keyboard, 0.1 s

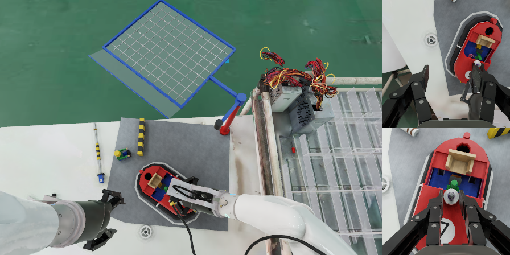R -36 819 67, -59 78 19, 31 0 95, 23. L -165 642 -10, 10 99 3, 23 -5 97, 63. Camera 918, 4 94 34, 100 -4 0

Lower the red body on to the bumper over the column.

R> z15
